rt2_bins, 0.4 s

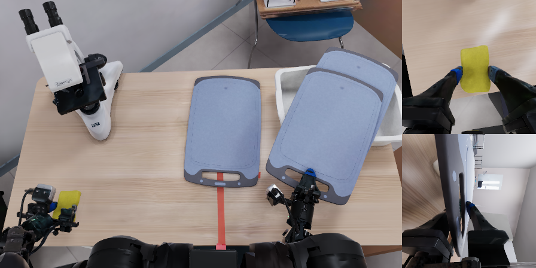R 261 -246 118, 93 -33 -14, 13 -4 99, 9. L 187 435 87, 58 -10 -81, -17 -99 1, 51. Camera -3 1 994, 40 5 -91, -1 -100 -6

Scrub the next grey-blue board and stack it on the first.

0 128 128 159 128 120 127 255 128 128 128 128 128 128 228
